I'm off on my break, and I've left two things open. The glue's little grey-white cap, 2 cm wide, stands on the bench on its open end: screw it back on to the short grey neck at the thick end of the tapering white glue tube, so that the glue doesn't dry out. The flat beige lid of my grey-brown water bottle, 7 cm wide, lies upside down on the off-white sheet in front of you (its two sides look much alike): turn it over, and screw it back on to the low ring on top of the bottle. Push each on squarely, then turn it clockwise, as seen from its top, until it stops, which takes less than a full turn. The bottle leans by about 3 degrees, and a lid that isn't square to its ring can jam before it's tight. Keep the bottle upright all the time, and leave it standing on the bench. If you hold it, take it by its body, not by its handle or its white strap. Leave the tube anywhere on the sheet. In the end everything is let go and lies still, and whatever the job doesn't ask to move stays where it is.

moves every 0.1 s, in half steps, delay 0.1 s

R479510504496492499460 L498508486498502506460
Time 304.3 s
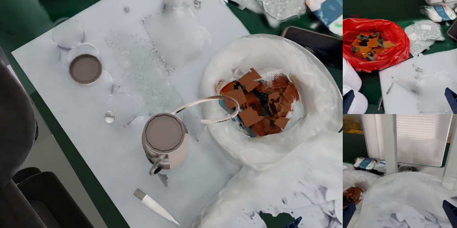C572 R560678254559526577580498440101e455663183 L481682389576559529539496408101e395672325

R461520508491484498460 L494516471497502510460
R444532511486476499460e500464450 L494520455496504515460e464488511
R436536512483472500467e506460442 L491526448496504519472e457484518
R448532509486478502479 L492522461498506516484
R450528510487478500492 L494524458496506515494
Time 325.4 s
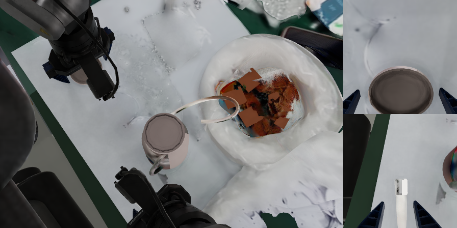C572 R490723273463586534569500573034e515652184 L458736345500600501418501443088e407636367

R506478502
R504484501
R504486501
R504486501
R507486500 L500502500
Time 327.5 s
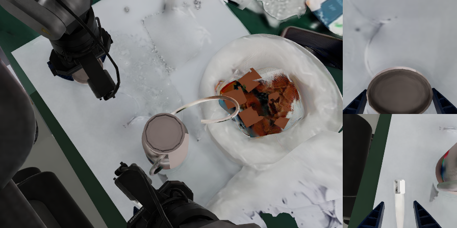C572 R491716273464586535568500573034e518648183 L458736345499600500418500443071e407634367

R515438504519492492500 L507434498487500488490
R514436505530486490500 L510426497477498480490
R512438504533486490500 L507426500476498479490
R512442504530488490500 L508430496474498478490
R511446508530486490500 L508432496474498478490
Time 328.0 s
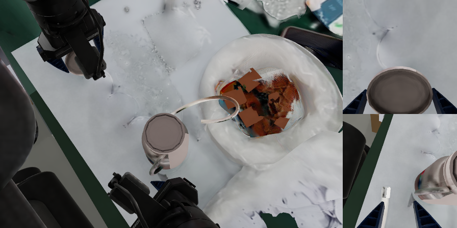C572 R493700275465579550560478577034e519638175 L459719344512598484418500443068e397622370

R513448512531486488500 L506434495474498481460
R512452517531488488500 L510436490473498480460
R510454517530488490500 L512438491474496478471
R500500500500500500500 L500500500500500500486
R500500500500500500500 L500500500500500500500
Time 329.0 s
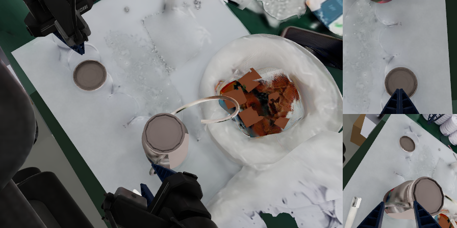C572 R495687280464567565547453574034e518629168 L461705341528588462419501442000e386611369

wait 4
L500512500508504503540
L499524502514508508540
L501534498522512511540
L501542498526514515540
L501544496528516516540
L501542498526516515530
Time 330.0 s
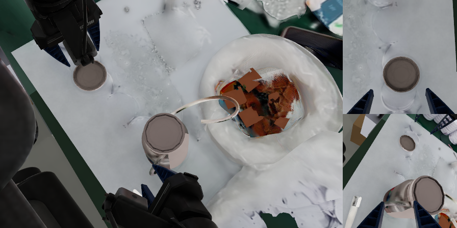C572 R495688279464567565547453574034e518629168 L460712342516596476414502449067e393616370

L502526497516512509513
L502522497512508507500
L502524504515506506500
L501524498512508507500
L502518501511506506500
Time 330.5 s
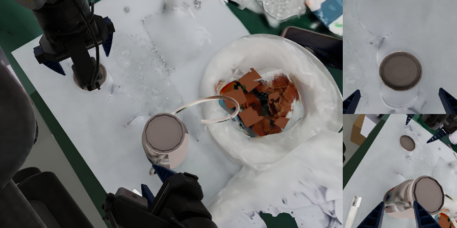C572 R495688279464567565547453574034e518629168 L460720342507599490410502457088e402624370

L502512501506504505500
L502510501506504505500
L500512503508504503500
L500514500508504503500
L499514502509504504500
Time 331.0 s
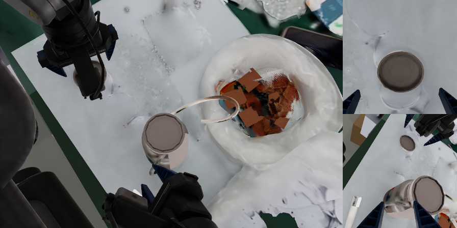C572 R495688279464567565547453574034e518629168 L460723342502600497408501461088e407627370

L502510501508504503500
L502506501
hold
hold
hold
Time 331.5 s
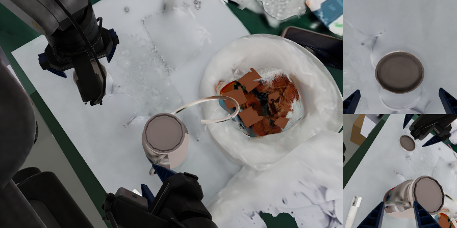C572 R495688279464567565547453574034e518629168 L460724342500600500407501463088e409629369

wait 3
L500518500
L500534500
L497534498
L497528498
L498524499
L497522498
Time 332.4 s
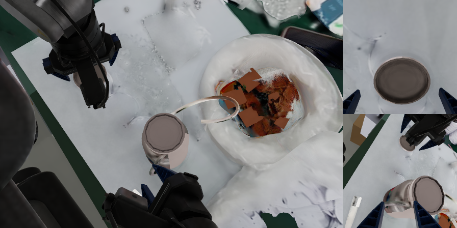C572 R495688279464567565547453574034e518629168 L461731342501600501407501463088e410632368

L498518499
L500512497
L498510499
L498512499
L497514498e507500500
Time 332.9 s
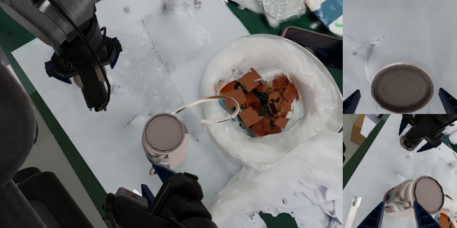C572 R495688279464567565547453574034e518629168 L461734342501600501407501463088e411634367

L498510496e507498500
L500506500
L502504501500500500460
L500502500500500500460
L501500498500500500460
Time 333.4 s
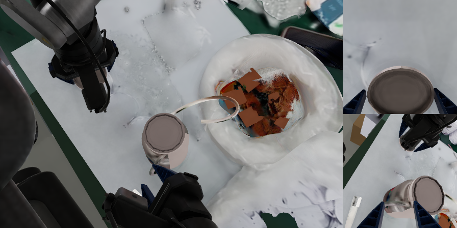C572 R495688279464567565547453574034e518629168 L460736342500600501407501462073e412634367

L500500497500500500460
L500500497500500500460
L498500499499500502460
hold
hold
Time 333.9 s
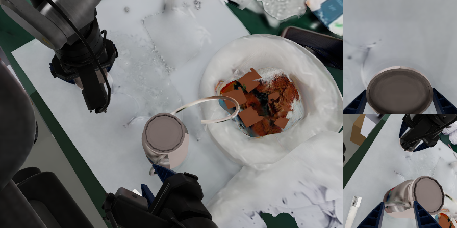C572 R495688279464567565547453574034e518629168 L460736342500600501407500462070e412634367

hold
hold
R499492504504498501500 L500476500498500499490
R501484508510496500500 L501450498497500498490
R502480514513496500500 L507430500486498489490
R502478514516494499500 L510426497473496482490
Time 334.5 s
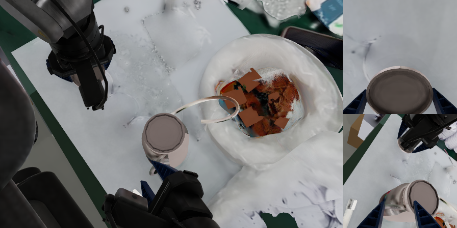C572 R495685281463563568546449573034e517629168 L460730341501600497407500462070e409630368

R500484510513496500500 L506450505482494487490
R502486511512496501500 L504452498481494488490
R498480516517494500500 L506438489472496484490
R500476520520494500500 L510428497470494480490
R497476520519494502500 L509430494470492480490
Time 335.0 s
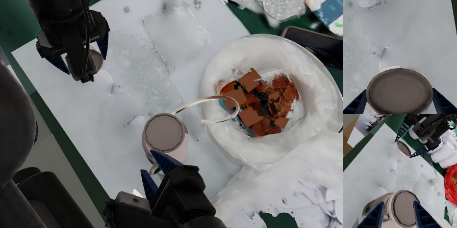C572 R494680285459554574541438567034e515631168 L462715340515596475409503459070e397618371

R496478522517494500540 L510432493469492482490
R498480523518492499540 L512436494469492482490
R496480525520492500539 L515440494469492482490e460488490
R498480526520494500519 L514442491469492482490e464496488
R495480526520492500508 L514444488469492482490
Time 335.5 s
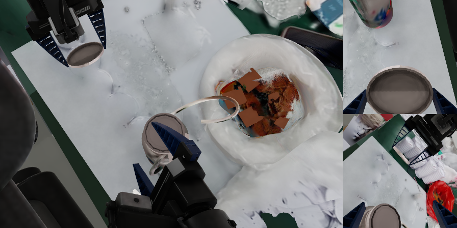C572 R493675290454541579536428558081e512639170 L465698336532581450412506454070e386610369

R494480528520492500500 L514446488470492483490
R493482530520492500500 L515448486469492484490
R491484528520492500500 L516450485468492483490
R493486530522492501500 L519454482469492482490
R492486531522492501500 L518458479469494482490
